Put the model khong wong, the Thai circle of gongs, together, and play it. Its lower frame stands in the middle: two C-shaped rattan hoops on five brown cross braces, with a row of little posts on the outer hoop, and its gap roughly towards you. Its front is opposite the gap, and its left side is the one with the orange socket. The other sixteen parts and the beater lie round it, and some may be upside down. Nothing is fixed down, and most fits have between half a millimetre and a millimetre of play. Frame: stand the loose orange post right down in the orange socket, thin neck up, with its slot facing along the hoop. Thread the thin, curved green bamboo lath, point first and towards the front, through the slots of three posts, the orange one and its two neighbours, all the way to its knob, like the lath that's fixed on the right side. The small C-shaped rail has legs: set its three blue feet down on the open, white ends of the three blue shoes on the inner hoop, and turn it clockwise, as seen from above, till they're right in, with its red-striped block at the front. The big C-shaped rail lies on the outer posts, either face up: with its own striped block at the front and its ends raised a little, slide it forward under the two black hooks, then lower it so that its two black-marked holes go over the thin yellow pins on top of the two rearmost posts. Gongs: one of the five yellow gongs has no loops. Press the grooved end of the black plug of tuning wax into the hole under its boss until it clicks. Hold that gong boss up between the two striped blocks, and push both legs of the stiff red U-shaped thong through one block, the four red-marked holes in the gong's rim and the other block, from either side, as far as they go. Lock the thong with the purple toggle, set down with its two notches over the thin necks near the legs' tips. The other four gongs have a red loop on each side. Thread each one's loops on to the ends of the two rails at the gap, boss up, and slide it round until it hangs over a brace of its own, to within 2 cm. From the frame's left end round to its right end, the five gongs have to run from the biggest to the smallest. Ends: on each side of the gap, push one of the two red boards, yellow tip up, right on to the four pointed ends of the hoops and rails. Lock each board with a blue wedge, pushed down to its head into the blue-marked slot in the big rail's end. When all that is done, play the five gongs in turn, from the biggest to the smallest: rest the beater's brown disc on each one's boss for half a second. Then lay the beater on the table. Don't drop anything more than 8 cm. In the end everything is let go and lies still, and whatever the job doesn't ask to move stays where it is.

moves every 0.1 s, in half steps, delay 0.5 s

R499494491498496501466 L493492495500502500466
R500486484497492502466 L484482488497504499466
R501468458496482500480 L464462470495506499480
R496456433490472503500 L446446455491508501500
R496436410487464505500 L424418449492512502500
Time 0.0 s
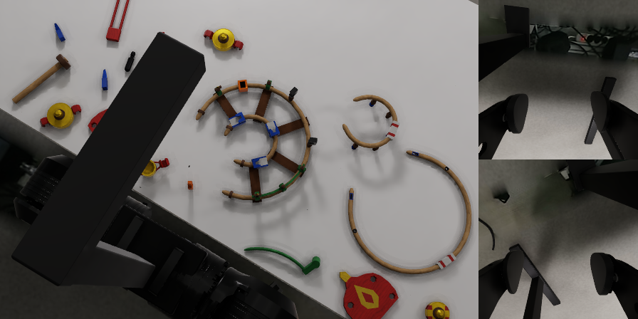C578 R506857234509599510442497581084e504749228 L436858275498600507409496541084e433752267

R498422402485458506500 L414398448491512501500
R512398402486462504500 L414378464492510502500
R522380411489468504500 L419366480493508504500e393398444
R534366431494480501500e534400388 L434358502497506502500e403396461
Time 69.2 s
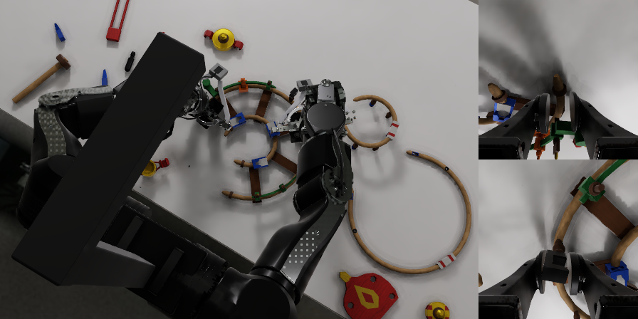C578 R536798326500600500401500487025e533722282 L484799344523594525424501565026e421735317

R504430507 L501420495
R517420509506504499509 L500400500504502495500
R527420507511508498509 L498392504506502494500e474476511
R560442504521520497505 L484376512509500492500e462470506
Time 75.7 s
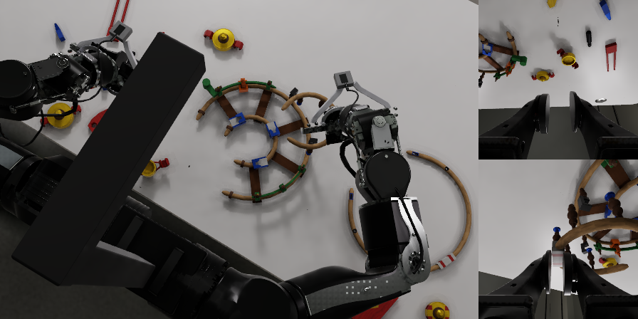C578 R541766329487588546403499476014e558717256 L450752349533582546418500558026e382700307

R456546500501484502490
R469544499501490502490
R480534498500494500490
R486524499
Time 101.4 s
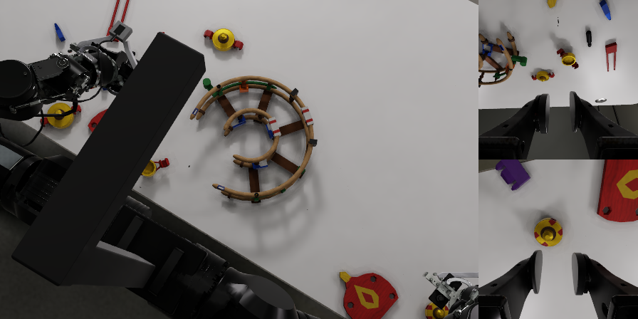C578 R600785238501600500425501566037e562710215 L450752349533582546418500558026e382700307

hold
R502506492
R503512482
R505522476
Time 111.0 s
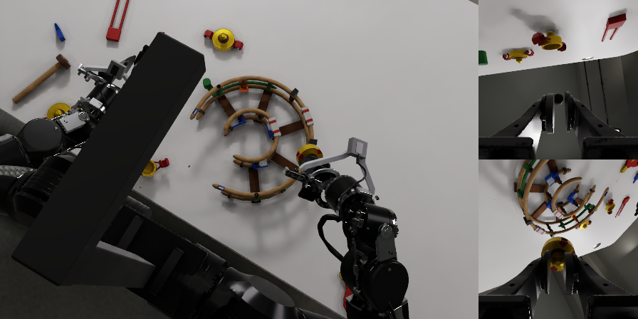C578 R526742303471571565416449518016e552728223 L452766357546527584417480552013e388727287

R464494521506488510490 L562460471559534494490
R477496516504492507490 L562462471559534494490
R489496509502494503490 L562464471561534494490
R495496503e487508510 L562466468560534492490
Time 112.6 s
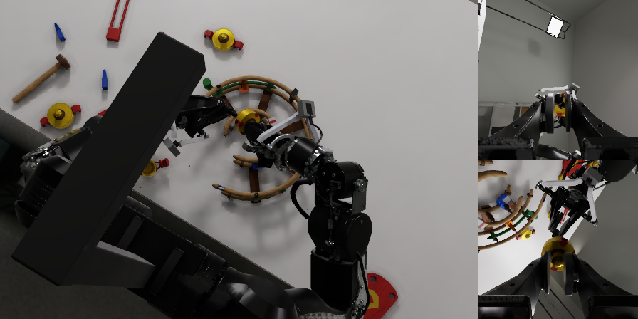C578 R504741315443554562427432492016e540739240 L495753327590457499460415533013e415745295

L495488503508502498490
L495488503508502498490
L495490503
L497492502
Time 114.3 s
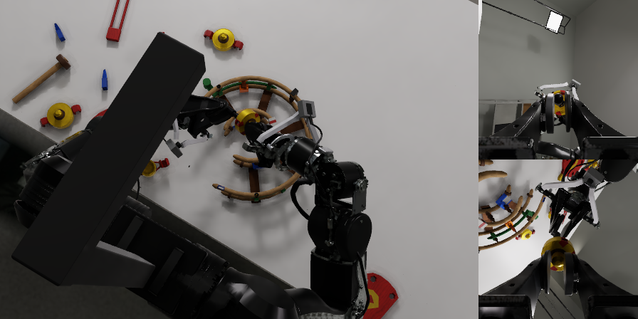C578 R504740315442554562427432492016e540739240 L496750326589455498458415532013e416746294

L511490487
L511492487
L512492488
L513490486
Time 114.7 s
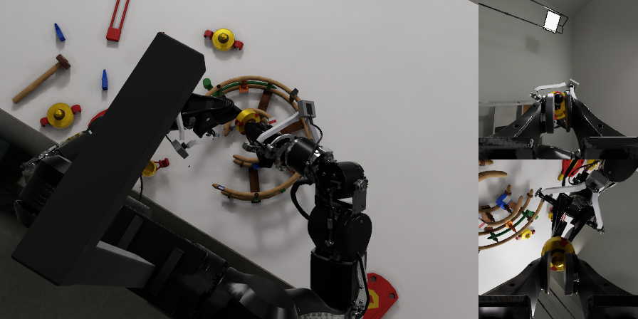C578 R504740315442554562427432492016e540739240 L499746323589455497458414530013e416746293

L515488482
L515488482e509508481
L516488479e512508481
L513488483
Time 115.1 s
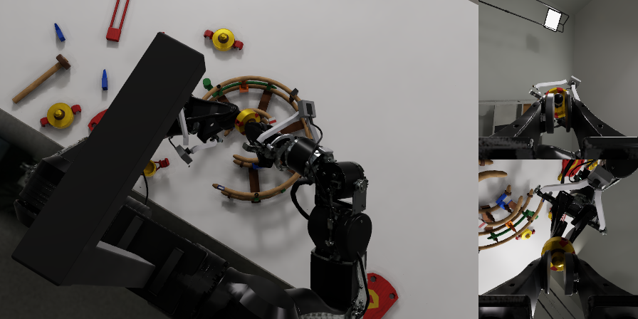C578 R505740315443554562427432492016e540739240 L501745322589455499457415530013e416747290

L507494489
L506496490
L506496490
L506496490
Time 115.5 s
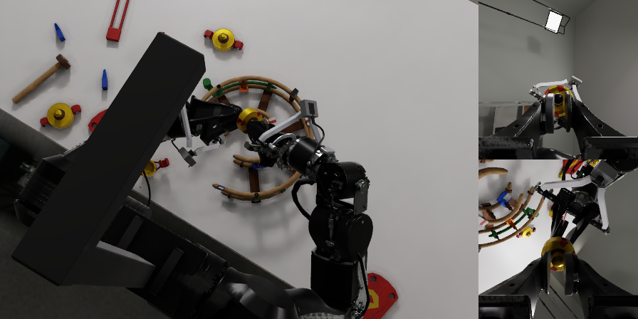C578 R505740316443553563427432492016e540739240 L503743320589455499457415530013e416747289

L506496490
L506496490
L504496491
L504496491
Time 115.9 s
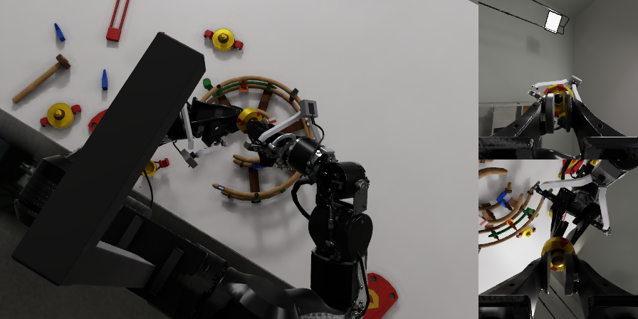C578 R505740316443553563427432492016e540739240 L503743320589455500457415530013e417748288

L504496491
L504496491
L504496491
L505494493
L505494493
L504496491
L504496491
L502496496
L498500501500500500490
L500498500500500500523
L500498500500500500523
L499500503500500500517
L497502502
L497502502
L498500504
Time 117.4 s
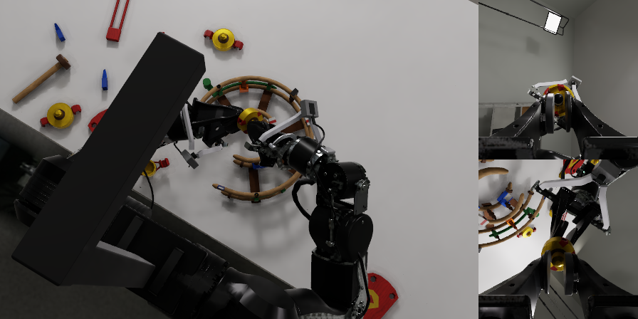C578 R505740316443553563427432492016e541739240 L503743320589455500457415531017e417748288

hold
L493506511
L485512518
L474522531
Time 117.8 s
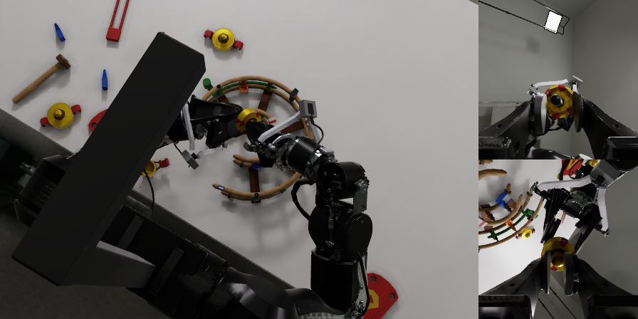C578 R505740315443553562427432492016e540739240 L503743319589455500457415531034e417748288

L466532541501498502500
L469530539
L479522531
L488512519
L492508514
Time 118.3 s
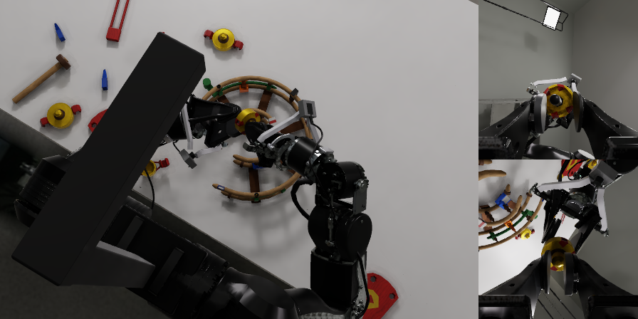C578 R504740315442553562428432491016e540739240 L502743320588453497456416532034e418748289

L494506510
L494506510e503502494
L494506510
L497504506
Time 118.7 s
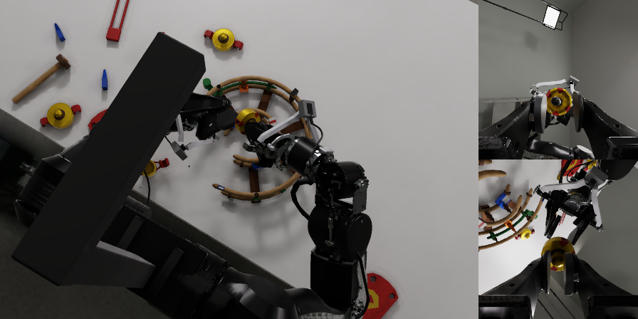C578 R504740315442553562428432491016e540739240 L498747324588453497456415531034e418747291

L500506500
hold
hold
hold
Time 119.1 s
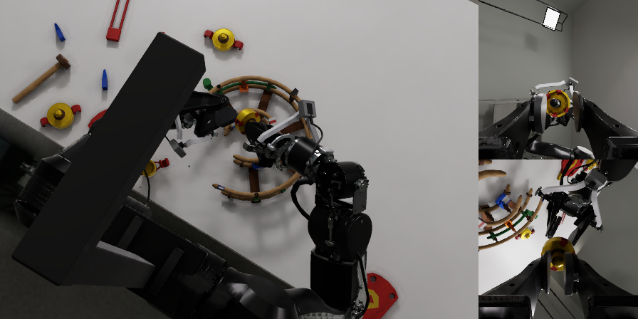C578 R504740315442553562428432491016e540739240 L497747326588453498456415529034e418747291

hold
hold
R504494502496502498490 L493500504496498500515
R509488504493502492490 L489500509491494501515
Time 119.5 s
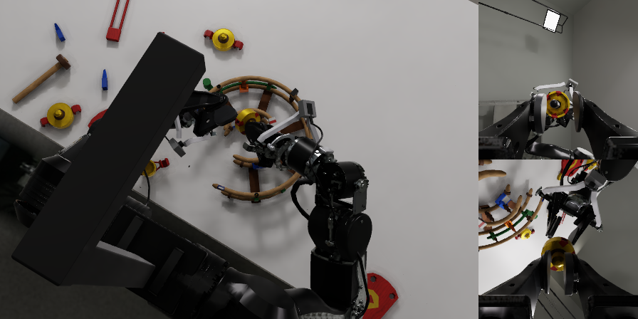C578 R504740315442553562428432491016e540739240 L497747326589454498456415530034e418748291

R519486512484502484490 L473502521481488499508
R528482521475504477490 L460500530472482500500
R540488532466504466490 L444504542463474501500
R548496539458506460490e565402596 L433506548456470500500
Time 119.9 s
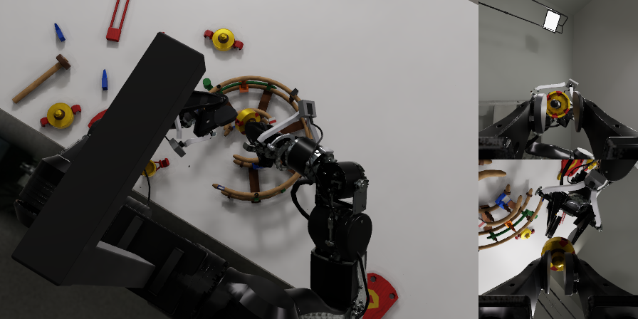C578 R505741315443554562428431494016e541738241 L497748326589454499457415531041e417748290

R551508544456506456490e557390594 L429510549452470500500
R559520542457506454490 L428510547453470502500
R557540538457508458490 L427512550453470502500
R547554537459506461490 L427512550453470499500
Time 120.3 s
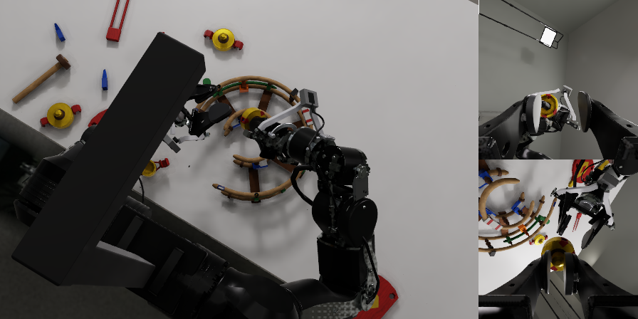C578 R509741317453573550419442509016e547731251 L490748333587455520451423541049e413747286

R533568529466504469490 L427512550453468499500
R524576525473504474490 L429512549453468502500
R513578514481502483490e464504537 L430514548454470501500
R502576508486500492490e466514525 L431514549454470501500
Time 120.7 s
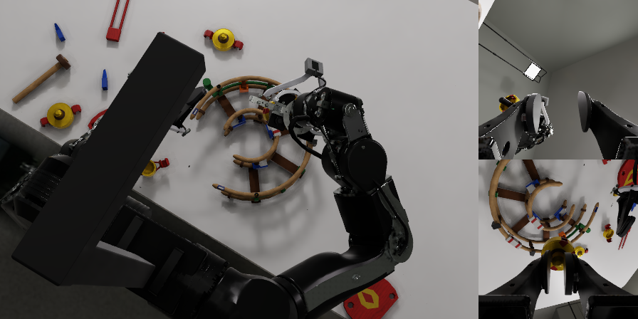C578 R520748324479595524408473529016e553716267 L476750344579469553440441554049e406744279

R501566502491500496490 L432516551454470501500
R498560501494502497490 L434514553458472499500
R495544496 L434520553458470499500
R494528497 L433524555456470500500
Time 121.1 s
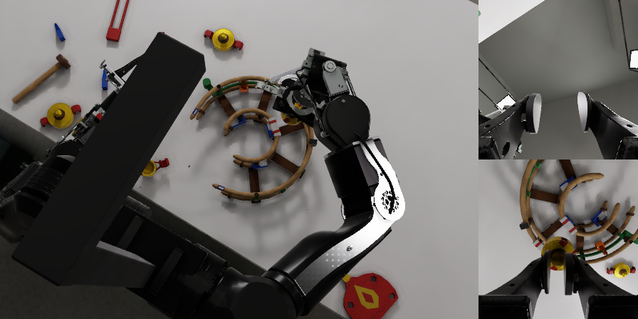C578 R526764328498600505407496535016e549711277 L462754355562492578426461555049e400740275

R496512500 L437526558458470499500
R497504499 L435526559459470501500e509502548
L437540555461472500500
L442548555464472498500
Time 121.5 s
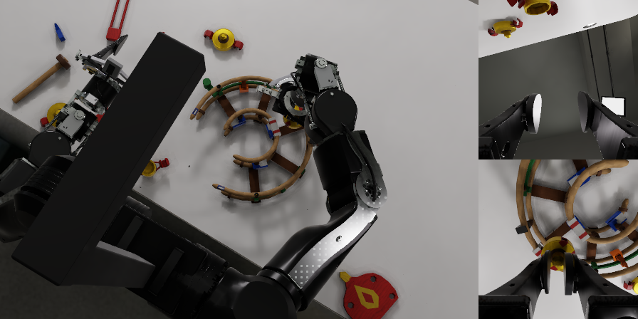C578 R527774329500600501407500536016e544714280 L447761365543523587414480548049e397738277

L457558546469478499500
L469558539477484500500
L485556525486490499500
L489550518492494498500
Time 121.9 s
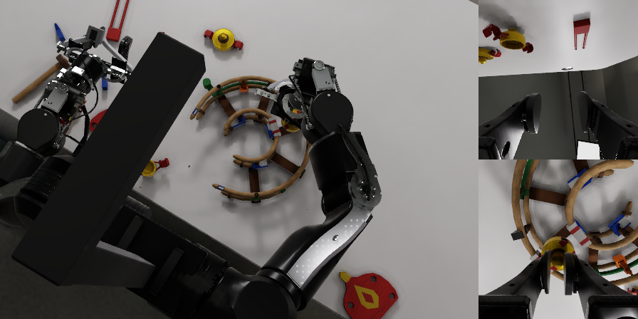C578 R527776329500600500407500536016e543715280 L434770374525551582406494533049e399738284

L499536510
L501524506497498499500
L504508507
L505500504
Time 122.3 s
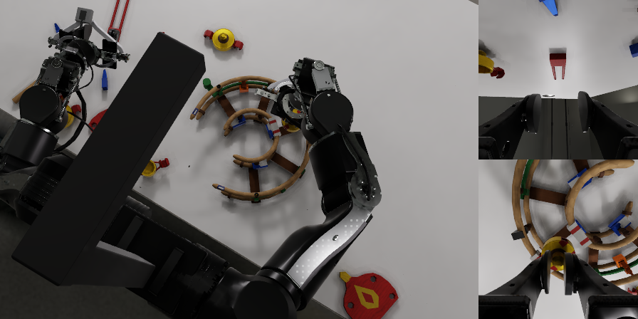C578 R527776329500600500407500536016e543715280 L426783381515566574402498521049e403739292

L505496504
L504496502
L504496502
L504498502
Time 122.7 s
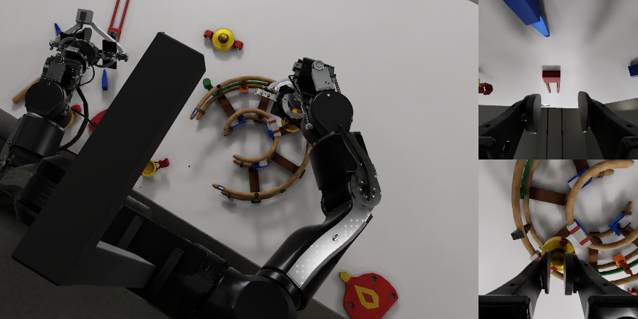C578 R527776329500600500407500536016e543715280 L425789382514568572402500519049e405740294

L504498502
hold
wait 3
L504504507
L507510512
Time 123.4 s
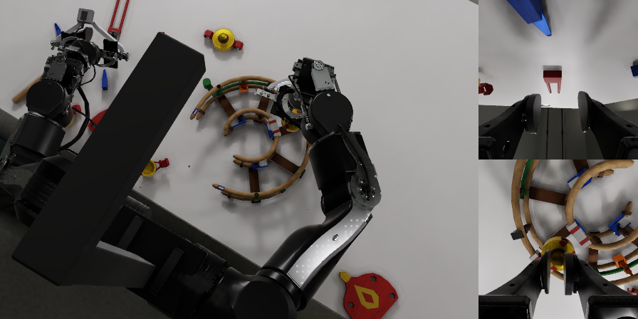C578 R526776329500600500407500536016e543715280 L425789382514567573402500520049e406740295

L512522521
L515532526
L512532516
L507526508
L501522502
L500518500
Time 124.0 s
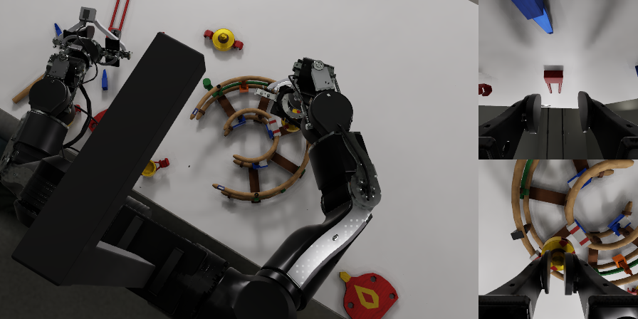C578 R526776329500600500407500536016e543715280 L426791385514567573402499520049e408741297

L500508500
hold
L500500500500500500460
L500500500500500500460
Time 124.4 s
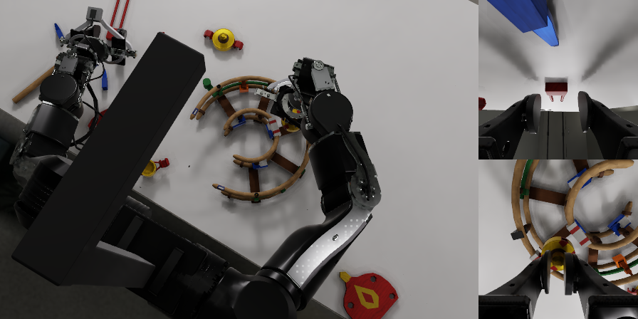C578 R526776329500600500407500536016e543715280 L428796387514567573402500520049e412741300

L500500500500500500466
L500500500500500500474
L500500500500500500474
L500500500500500500474
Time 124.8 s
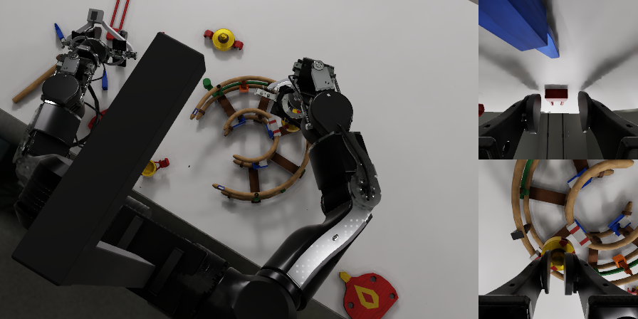C578 R526776329500600500407500536016e543715280 L428797387514567573402500520035e412742301

hold
hold
hold
hold
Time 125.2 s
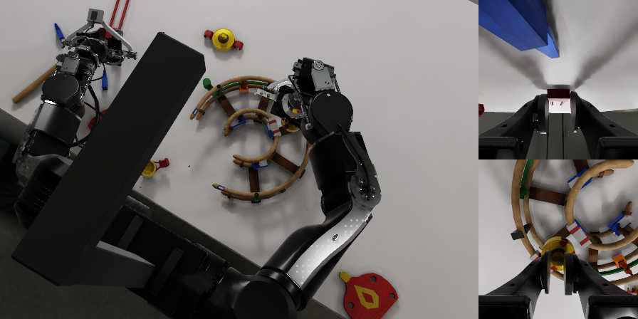C578 R526776329500600500407500536016e543715280 L428797387514567573402500520028e412742301

L497488499
L496474500
L495446499
L492424498
L508406479503510501490
L526400457501520502490
L544414433500528504490
L557430418502534503490
L566454403499538503490
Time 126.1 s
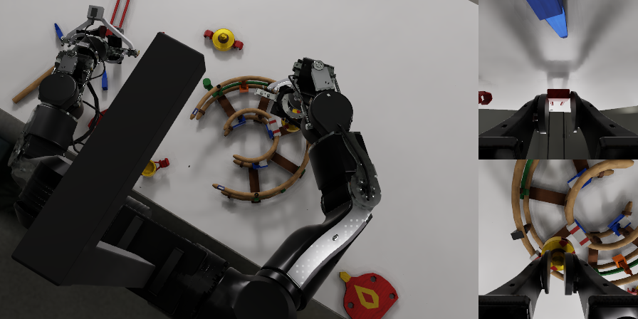C578 R526776329500600500407500536016e543715280 L429789386515568572402501520028e408740298

L569466400498540504490
L571478399498542504490
L573484399499542503490
L574496397497540502490
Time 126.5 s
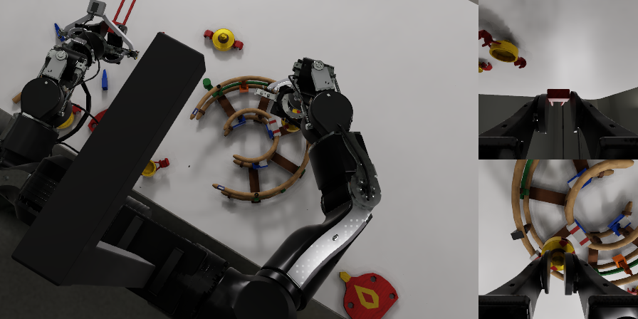C578 R526776329500600500407500536016e543715280 L439771375528567569407501537028e400737292

L576500396497540502490
L578506396498542501490
L579510398499542498490
L579520401497540499490
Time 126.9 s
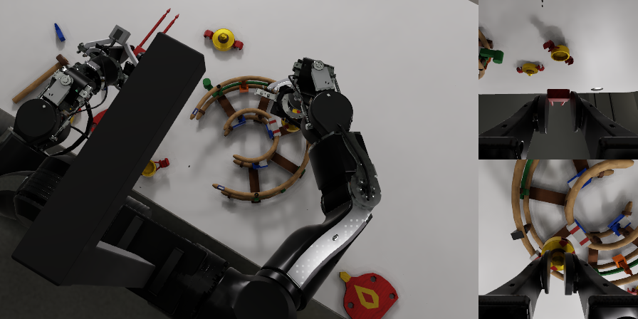C578 R526776329500600500407500536016e543715280 L454765356545567559421500561028e395735286

L577528402497538499490
L569540416499534498490
L558550429496528498490
L542556457496516500490
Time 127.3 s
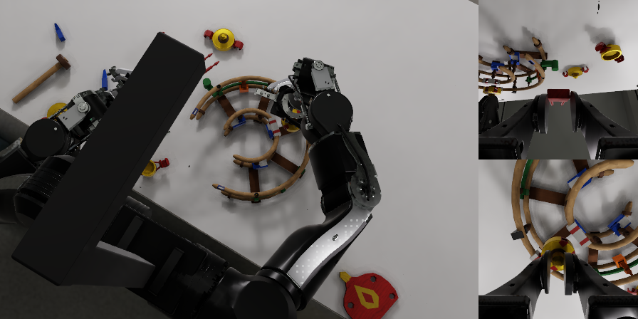C578 R526776329500600500407500536016e543715280 L469766336559568543442499581028e395736283

L534552478497508499490
L527530496
L523512503
L513500506
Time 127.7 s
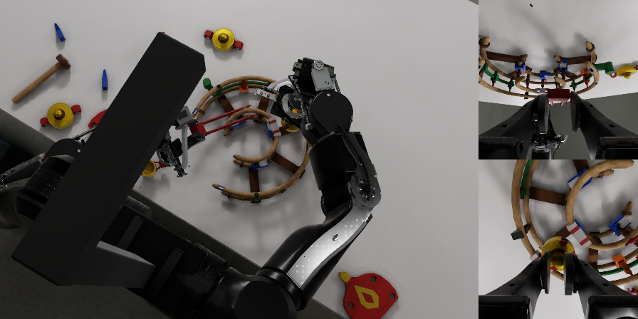C578 R526776329500600500407500536016e543715280 L483774318568569527464499593028e400740281

L504500502
hold
hold
R499504503502496499490 L498504497
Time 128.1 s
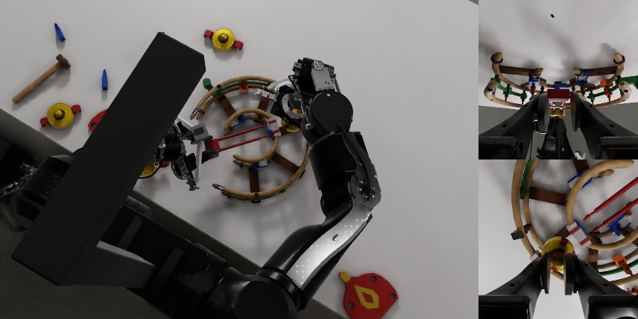C578 R526776329500600500407500536016e543715280 L488781316569568524467500594028e405743280

R497508506502492496490 L495506496500496500490
R496518505501494497490 L498504497
R495526503 L502502496
R494522497 L505500501
R488514495 L506500503
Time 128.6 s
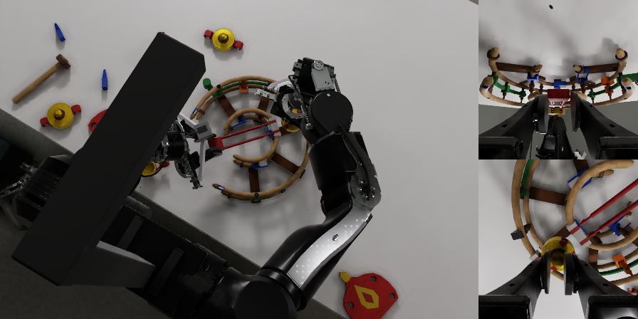C578 R526776329500600500406500535016e542715280 L489781316569568524467500594028e406744280

R492506498 L506502503
R496504500 L506504503
L505506501
L504504502
